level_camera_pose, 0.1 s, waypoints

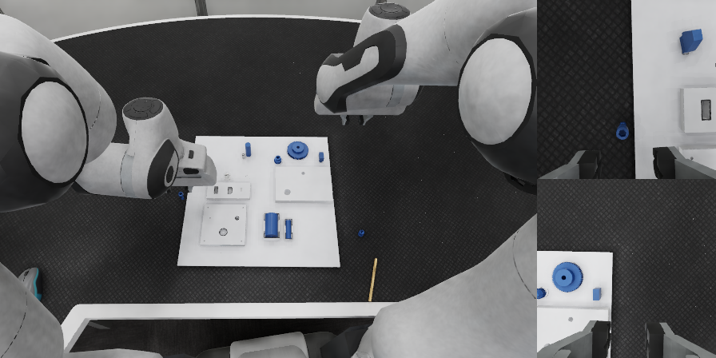R 208 638 547, 0 100 0, 100 0 -1, 25. L -220 741 416, 0 100 -2, 100 0 1, 36. Camera 809, 0 86 51, 100 0 0
R552659387500600500600500499025 L445685354500600498600500501036

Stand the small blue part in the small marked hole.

R552659387500600499600500499026 L444688355500600500600500499038
